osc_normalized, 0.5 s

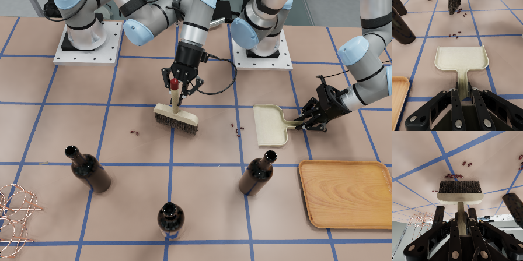R 406 16 161, 66 -25 -71, 36 93 0, 20. L 397 458 20, 0 -55 -83, -100 1 0, 27. Camera 872 47 801, -49 4 -87, 1 100 4

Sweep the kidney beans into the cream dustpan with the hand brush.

[-0.010, -0.132, -0.002, 0.000, -0.001, 0.319, 1.00, 0.000, 0.000, 0.000, 0.000, 0.000, 0.000, 1.00]
